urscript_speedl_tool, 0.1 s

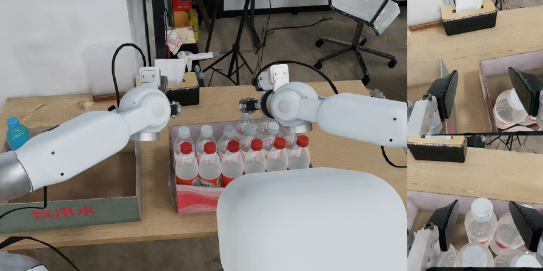R 131 715 913, -18 60 78, 97 0 23, 52. L -109 693 861, 1 62 79, 100 0 -2, 53. Camera 986, 0 67 74, 100 0 0

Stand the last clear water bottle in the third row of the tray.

speedl(in_tool([0.001, 0.005, -0.042, 0.00, 0.00, 0.00]), a=5) # right
rq_move(118) # right
speedl(in_tool([0.000, 0.000, 0.000, 0.00, 0.00, 0.00]), a=5) # left
rq_move(116) # left
